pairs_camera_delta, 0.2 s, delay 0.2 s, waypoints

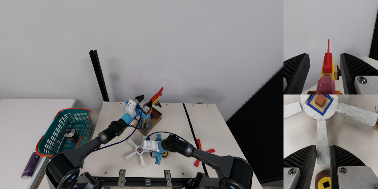R 68 366 753, -31 54 78, 11 -80 59, 22. L 30 34 709, 63 -58 51, 77 47 -42, 47. Camera 853, 3 -70 -71

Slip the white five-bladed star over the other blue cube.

R: position x=+0 y=+5 z=+5 rotation rx=+0.0 ry=+0.1 rz=+0.0 grip=-22 | L: position x=-1 y=+0 z=+0 rotation rx=+0.2 ry=+0.1 rz=+0.2
